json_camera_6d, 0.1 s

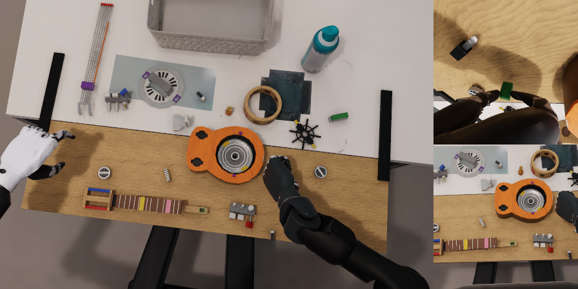R 187 79 1010, 49 -7 87, -77 -49 40, 14, tips -16 97 166, -15 138 176, -33 104 137, -39 104 115, -53 104 115. L -349 18 876, 52 19 83, 45 -89 -8, 60, tips 41 96 150, 42 176 145, 50 116 106, 63 116 91, 86 113 82. Camera 1038, 0 -20 -98
{"right": {"position": [0.187, 0.079, 1.010], "rotation": [-0.400, 0.868, 0.295, -0.773, -0.492, 0.400], "gripper": 0.014, "thumb": [-0.016, 0.097, 0.166], "index": [-0.015, 0.138, 0.176], "middle": [-0.033, 0.104, 0.137], "ring": [-0.039, 0.104, 0.115], "little": [-0.053, 0.104, 0.115]}, "left": {"position": [-0.349, 0.018, 0.876], "rotation": [-0.723, -0.417, 0.551, 0.453, -0.888, -0.079], "gripper": 0.060, "thumb": [0.041, 0.096, 0.150], "index": [0.042, 0.176, 0.145], "middle": [0.050, 0.116, 0.106], "ring": [0.063, 0.116, 0.091], "little": [0.086, 0.113, 0.082]}}

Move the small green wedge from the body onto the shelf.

{"right": {"position": [0.189, 0.075, 1.013], "rotation": [-0.378, 0.868, 0.323, -0.776, -0.487, 0.401], "gripper": 0.000, "thumb": [-0.016, 0.097, 0.167], "index": [-0.015, 0.138, 0.176], "middle": [-0.033, 0.104, 0.137], "ring": [-0.039, 0.104, 0.115], "little": [-0.053, 0.104, 0.115]}, "left": {"position": [-0.350, 0.018, 0.876], "rotation": [-0.723, -0.417, 0.551, 0.452, -0.888, -0.079], "gripper": 0.060, "thumb": [0.041, 0.096, 0.150], "index": [0.042, 0.176, 0.145], "middle": [0.050, 0.116, 0.106], "ring": [0.063, 0.116, 0.091], "little": [0.086, 0.113, 0.082]}}
